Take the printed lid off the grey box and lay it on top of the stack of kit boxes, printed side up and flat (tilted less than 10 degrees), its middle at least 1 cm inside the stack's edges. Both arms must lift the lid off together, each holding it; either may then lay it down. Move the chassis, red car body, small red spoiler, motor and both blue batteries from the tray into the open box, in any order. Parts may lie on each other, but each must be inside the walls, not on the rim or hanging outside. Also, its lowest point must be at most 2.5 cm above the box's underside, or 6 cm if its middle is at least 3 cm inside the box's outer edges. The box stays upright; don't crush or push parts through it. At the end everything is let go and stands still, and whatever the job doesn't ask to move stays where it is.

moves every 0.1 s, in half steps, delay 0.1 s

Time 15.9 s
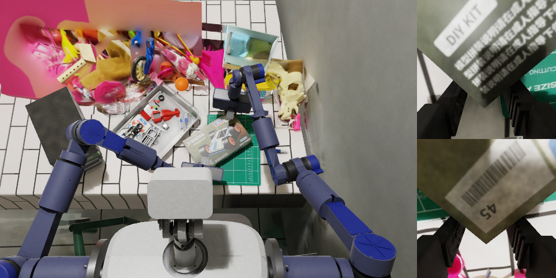C574 R522826372499600495402500518031e559759296 L494828310503598519599501483026e421707312

R498484494e518492511 L501482504
R498468494e522488516 L500466506
R499454496 L501452507
R497450497 L501448507
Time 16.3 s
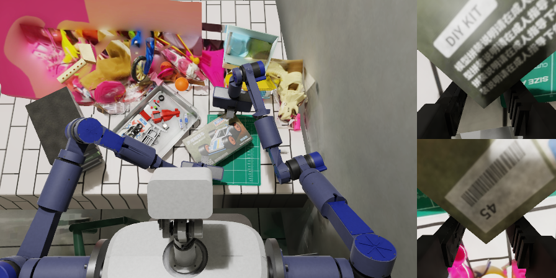C574 R522820371500600496402500518031e561759298 L494823310502598518599501483026e420705313

R497452497 L502448506
R496474495 L501470507
R498494494e508494506 L501490507
R498500494e508496506 L501496504
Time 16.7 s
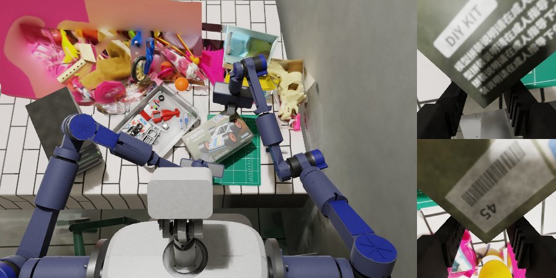C574 R522813371500600496402500518031e561757299 L494816310502598518599501483026e419700313

R499500496 L501498504
R496500495 L502498506
R496502495 L501498507
R498502494 L501498504
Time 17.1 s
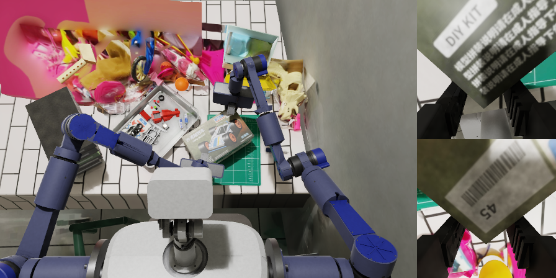C574 R522813371499600496402500518031e563757300 L494816310502598518599501483026e419700313

R498500494 L501498504
R496500495 L502498506
R496500495 L502498506
R498500494 L501498504
R498502494 L500498506
R496502495 L501498507
